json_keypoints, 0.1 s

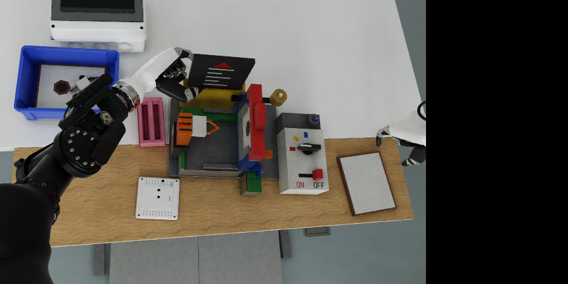R 352 -348 48, -53 30 -79, 74 62 -26, 60, tips -115 104 153, -126 181 163, -106 114 121, -122 112 104, -143 110 95. L 481 100 132, -5 -100 -8, 100 -5 -1, 28, tips 48 112 187, 51 176 197, 52 125 145, 71 129 131, 93 133 126. Camera 153 203 774, 29 -17 -94, -4 -98 17
{"right": {"points": [416.0, -383.9, 142.4, 322.4, -373.1, 58.0, 381.3, -323.1, 37.1], "thumb": [-115.3, 103.7, 152.6], "index": [-125.9, 181.3, 162.5], "middle": [-106.3, 114.1, 121.0], "ring": [-122.1, 112.1, 104.3], "little": [-143.5, 110.1, 95.4]}, "left": {"points": [487.6, 219.8, 142.6, 505.4, 99.1, 132.1, 457.2, 101.6, 132.8], "thumb": [48.1, 112.0, 186.7], "index": [51.3, 176.0, 197.3], "middle": [52.3, 124.7, 144.6], "ring": [70.6, 129.5, 131.2], "little": [92.7, 133.2, 125.8]}}

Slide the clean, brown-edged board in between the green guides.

{"right": {"points": [416.1, -383.9, 142.4, 320.9, -374.5, 58.6, 383.0, -321.8, 36.5], "thumb": [-115.0, 104.5, 152.6], "ring": [-122.0, 112.1, 104.2]}, "left": {"points": [489.0, 218.7, 145.1, 510.0, 97.8, 135.2, 455.6, 100.6, 135.6], "thumb": [48.1, 112.5, 186.6], "index": [51.3, 175.3, 197.3]}}
